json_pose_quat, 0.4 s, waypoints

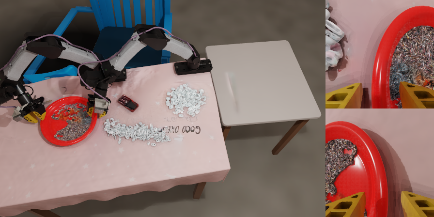R 232 -557 111, 62 35 -70, -1 -89 -46, 38. L 241 -291 107, 61 -36 -71, 0 -89 45, 38. Camera 933 -42 1239, -52 6 -85, 13 99 -1
{"right": {"position": [0.232, -0.557, 0.111], "rotation": [0.221, -0.919, 0.083, -0.317], "gripper": 0.038}, "left": {"position": [0.241, -0.291, 0.107], "rotation": [0.220, 0.921, 0.072, 0.313], "gripper": 0.038}}

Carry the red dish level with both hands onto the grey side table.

{"right": {"position": [0.233, -0.551, 0.106], "rotation": [0.232, -0.919, 0.086, -0.308], "gripper": 0.033}, "left": {"position": [0.244, -0.291, 0.106], "rotation": [0.222, 0.921, 0.071, 0.312], "gripper": 0.033}}
